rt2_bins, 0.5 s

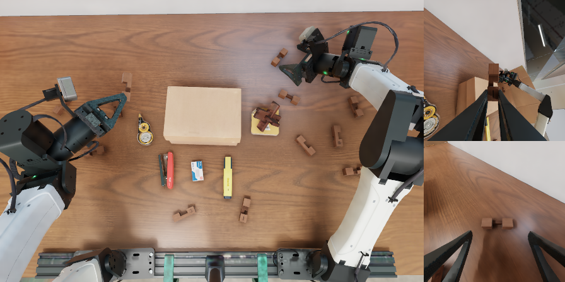R 574 -234 36, 54 65 -54, 77 -64 0, 90. L 364 204 210, 74 -65 -18, -21 -47 86, 17. Camera 145 4 705, 25 1 -97, 0 -100 -1

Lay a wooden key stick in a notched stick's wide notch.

0 128 128 129 128 128 128 2 128 128 128 128 128 128 255
